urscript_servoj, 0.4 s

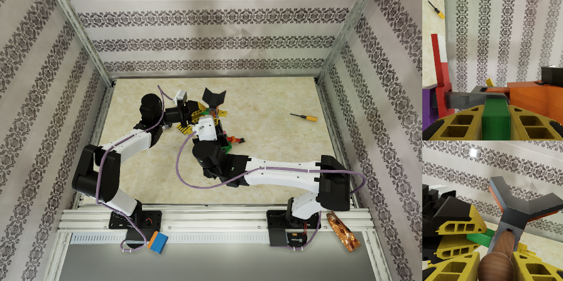R joints 73 86 63 8 70 1, 256 9 318, 99 6 -10, 8 -97 22, 26. L joints -17 89 50 39 61 -93, 329 37 282, 17 -99 -1, 7 0 100, 19. Camera -173 -11 966, 49 2 -87, 0 -100 -2
servoj([1.2765, 1.4961, 1.0954, 0.1368, 1.2138, 0.0203]) # right
rq_move(184) # right
servoj([-0.2923, 1.5603, 0.8725, 0.6783, 1.0588, -1.6266]) # left
rq_move(204) # left

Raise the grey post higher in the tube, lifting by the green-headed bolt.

servoj([1.2834, 1.5168, 0.9928, 0.4947, 1.2392, 0.1200]) # right
rq_move(255) # right
servoj([-0.2929, 1.5591, 0.8716, 0.6790, 1.0728, -1.6239]) # left
rq_move(255) # left
